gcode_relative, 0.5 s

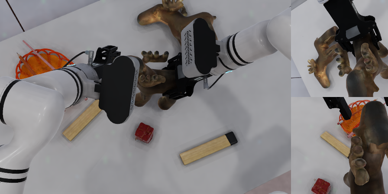R 411 -122 132, 28 48 -83, 90 -44 5, 46. L 454 -19 224, 31 -47 -83, -68 50 -53, 53. Camera 141 74 1002, 29 -15 -95, -46 -89 0

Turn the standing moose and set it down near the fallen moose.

T1 G91 G1 X2.4 Y3.1 Z-0.3 A-0.9 B3.0 C-6.0 S0.0
T2 G91 G1 X-3.7 Y45.7 Z20.8 A-0.4 B1.4 C1.2 S53.4
